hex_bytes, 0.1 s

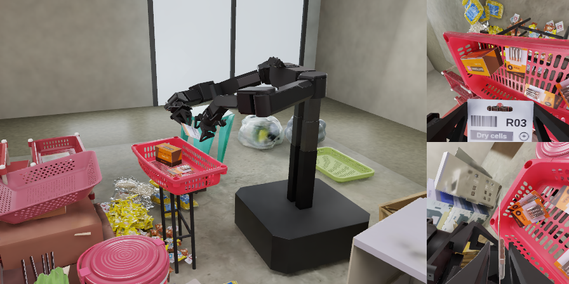R -125 552 1741, 38 54 -75, -69 71 16, 23. L -69 600 1756, -48 79 38, 35 57 -75, 75. Camera 797, 0 34 94, 100 0 0

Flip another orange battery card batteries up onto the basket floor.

7FF8047FD800800800C398008008008008008005F3
